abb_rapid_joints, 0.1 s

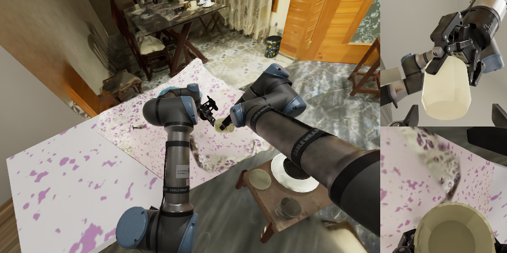R joints -51 -119 -87 -56 126 152, 516 149 204, -29 53 -79, -86 21 46, 76. L joints -71 -156 -53 -176 59 117, 544 208 191, -57 -74 35, 0 42 91, 87. Camera 70 2 785, 51 41 -75, 41 -89 -20
T_ROB_R: MoveAbsJ [-50.9,-118.6,-86.7,-56.4,126.5,152.0], vmax, fine, tool0;
T_ROB_R: g_MoveTo 75.7;
T_ROB_L: MoveAbsJ [-70.7,-155.6,-52.5,-175.6,59.3,117.1], vmax, fine, tool0;
T_ROB_L: g_MoveTo 87.1;

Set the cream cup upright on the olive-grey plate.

T_ROB_R: g_MoveTo 35.7;
T_ROB_L: MoveAbsJ [-70.6,-155.7,-52.0,-176.0,59.4,117.0], vmax, fine, tool0;
T_ROB_L: g_MoveTo 87.6;
